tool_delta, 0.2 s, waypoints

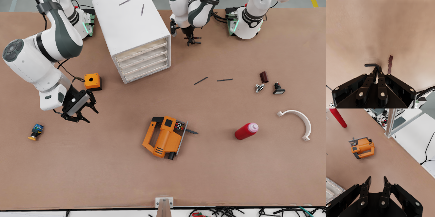R -299 752 239, 30 93 -23, -60 0 -80, 45. L 175 991 794, 34 94 1, -2 0 100, 8. Camera 1010, -1 94 34, 100 1 0

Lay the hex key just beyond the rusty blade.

R502502502500500500499 L497502502500500500492
